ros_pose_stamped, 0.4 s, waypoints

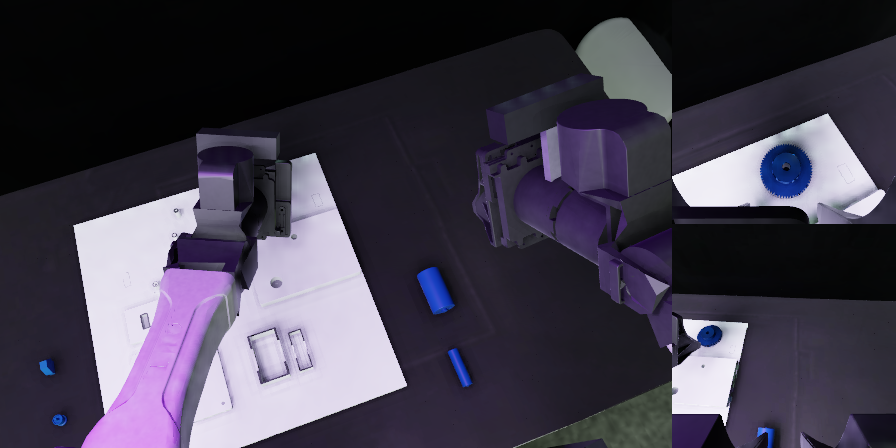R 340 -248 230, 76 1 -65, 0 -100 -1, 28. L 526 -26 60, 69 -36 -63, -47 -88 0, 58. Camera 157 10 761, 39 -16 -91, -40 -92 -1
right_pose: {position: {x: 0.3395, y: -0.2482, z: 0.2300}, orientation: {x: -0.907, y: -0.001, z: -0.420, w: 0.003}}
right_gripper: {position: 0.0280}
left_pose: {position: {x: 0.5262, y: -0.0264, z: 0.0601}, orientation: {x: 0.877, y: -0.216, z: 0.417, w: 0.105}}
left_gripper: {position: 0.0581}

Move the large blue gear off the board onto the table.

right_pose: {position: {x: 0.3395, y: -0.2482, z: 0.2300}, orientation: {x: -0.907, y: -0.002, z: -0.421, w: 0.003}}
left_pose: {position: {x: 0.5609, y: -0.0462, z: 0.0508}, orientation: {x: 0.878, y: -0.214, z: 0.416, w: 0.105}}
left_gripper: {position: 0.0584}
